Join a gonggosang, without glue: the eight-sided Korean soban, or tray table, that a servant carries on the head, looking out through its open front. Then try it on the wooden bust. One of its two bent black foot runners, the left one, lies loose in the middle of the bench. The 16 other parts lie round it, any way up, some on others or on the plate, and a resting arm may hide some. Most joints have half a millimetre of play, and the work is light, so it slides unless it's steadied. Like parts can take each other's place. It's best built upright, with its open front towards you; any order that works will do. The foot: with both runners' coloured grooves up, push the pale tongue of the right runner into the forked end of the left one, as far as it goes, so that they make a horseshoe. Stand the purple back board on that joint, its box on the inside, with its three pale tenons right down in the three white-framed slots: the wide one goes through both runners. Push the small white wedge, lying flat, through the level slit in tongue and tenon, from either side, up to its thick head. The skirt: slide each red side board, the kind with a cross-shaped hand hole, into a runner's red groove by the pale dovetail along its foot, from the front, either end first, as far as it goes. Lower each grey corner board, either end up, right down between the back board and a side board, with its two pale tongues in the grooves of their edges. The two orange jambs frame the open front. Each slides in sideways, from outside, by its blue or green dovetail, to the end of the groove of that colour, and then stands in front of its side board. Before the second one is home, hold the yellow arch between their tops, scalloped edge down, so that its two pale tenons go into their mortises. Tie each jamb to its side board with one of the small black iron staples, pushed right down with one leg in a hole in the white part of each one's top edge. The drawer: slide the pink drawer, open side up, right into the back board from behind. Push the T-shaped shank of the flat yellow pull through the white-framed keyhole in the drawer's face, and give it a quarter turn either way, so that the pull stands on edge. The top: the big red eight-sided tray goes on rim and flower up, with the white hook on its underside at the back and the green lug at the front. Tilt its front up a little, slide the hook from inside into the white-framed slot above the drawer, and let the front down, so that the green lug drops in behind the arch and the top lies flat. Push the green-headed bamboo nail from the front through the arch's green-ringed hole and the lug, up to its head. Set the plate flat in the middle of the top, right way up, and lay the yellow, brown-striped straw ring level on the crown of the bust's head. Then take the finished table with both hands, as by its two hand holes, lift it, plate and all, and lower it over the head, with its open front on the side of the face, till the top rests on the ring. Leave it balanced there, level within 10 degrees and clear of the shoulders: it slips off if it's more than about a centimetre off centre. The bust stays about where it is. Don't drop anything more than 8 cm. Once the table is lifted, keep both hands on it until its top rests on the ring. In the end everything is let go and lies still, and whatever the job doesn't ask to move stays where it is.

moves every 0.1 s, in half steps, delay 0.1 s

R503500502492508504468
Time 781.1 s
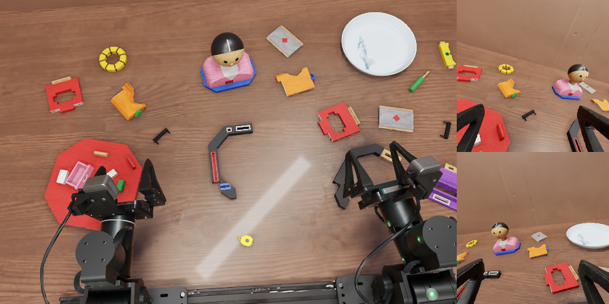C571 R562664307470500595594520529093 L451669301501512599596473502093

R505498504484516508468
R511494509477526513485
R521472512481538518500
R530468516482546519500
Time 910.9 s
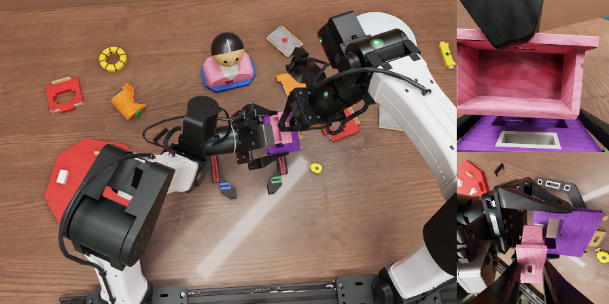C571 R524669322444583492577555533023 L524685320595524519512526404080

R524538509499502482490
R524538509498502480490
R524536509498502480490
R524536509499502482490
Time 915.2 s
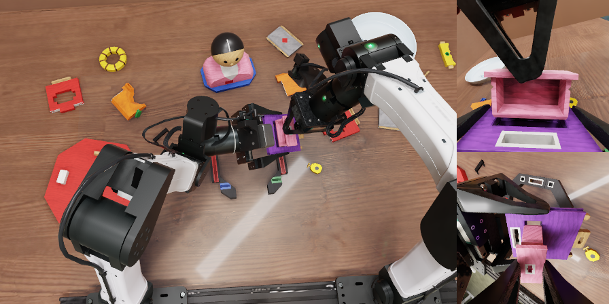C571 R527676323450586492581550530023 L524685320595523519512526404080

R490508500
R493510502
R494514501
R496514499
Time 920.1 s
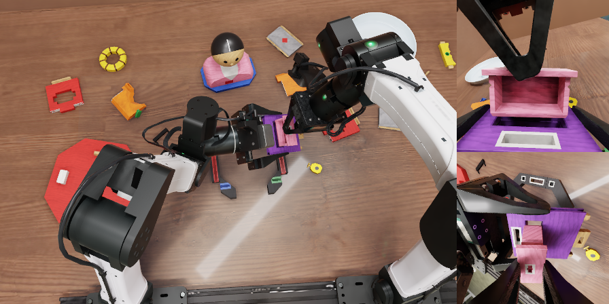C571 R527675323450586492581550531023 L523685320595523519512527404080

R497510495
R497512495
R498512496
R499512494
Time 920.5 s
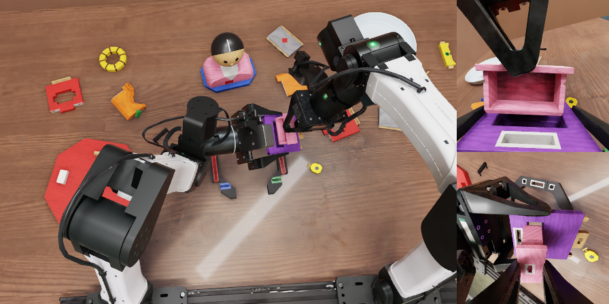C571 R527674323450586493581549532023 L523685320595523519512527404080

R498512493
R499512492
R499510492
R499508494
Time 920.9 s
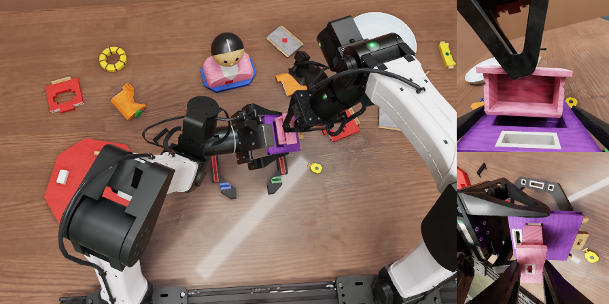C571 R527675323450586493581549531023 L523685320595523519512526404080

R498504496
R500504497
hold
hold
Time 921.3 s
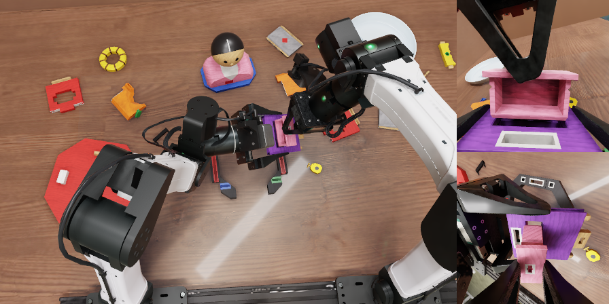C571 R527675323450586492581549530023 L523685320595523519512526404080

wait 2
R497506500
R494510501
R493510502
R494510501
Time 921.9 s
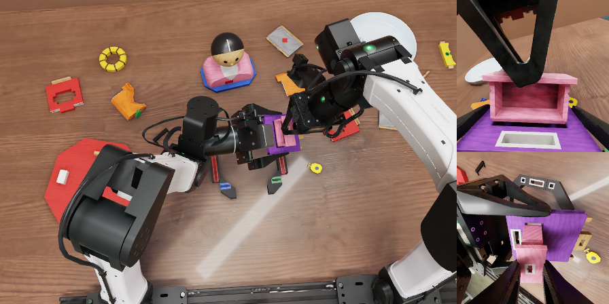C571 R527676323450586493581549531023 L523685320595523519512526404080

R496510502
R497510500
R498508499
R498508499
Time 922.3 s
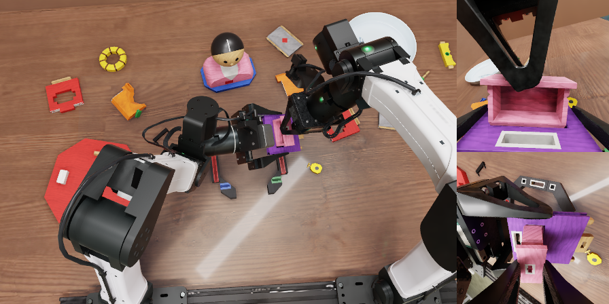C571 R526676323450586493581549531023 L523685320595523519512526404080

R498508499
R498508499
R498508499
R498506499
R498506499
R497506500
R497506500
R498504499
R500500500
hold
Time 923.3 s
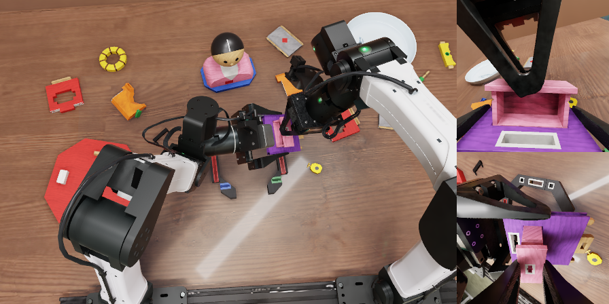C571 R526677323451587492582549530023 L523685320595523519512526404080

hold
R497502500
R496506502
R496506502
R497504500
hold
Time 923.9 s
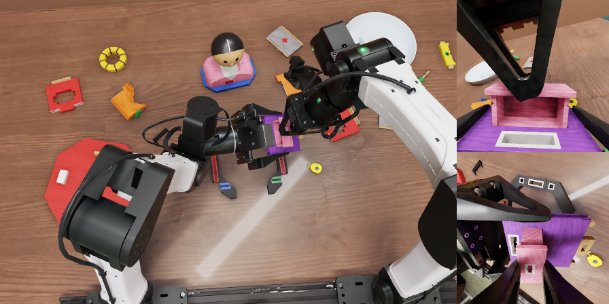C571 R526678323451587492582549531023 L523685320595523519512526404080

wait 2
R496506502
R493510502
R494510501
R494510501
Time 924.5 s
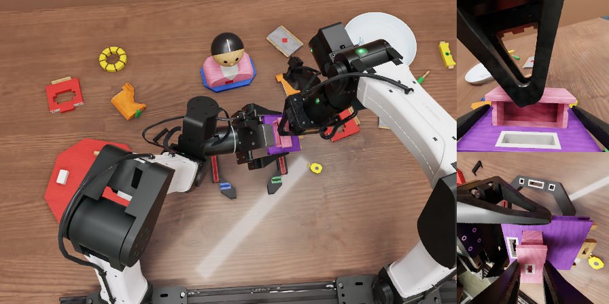C571 R525679323450587492581549531023 L523685320595524519512527404080

R492512501
R492510501
R494506501
hold
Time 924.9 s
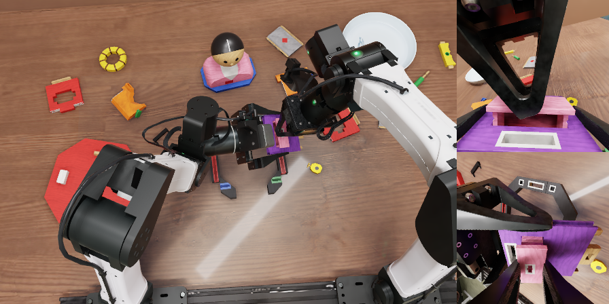C571 R524681324450586493581549530023 L523685320595524519512527404080

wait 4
R498502499497498500514
R498502499497500500514
R500500500500500500512
R503494502
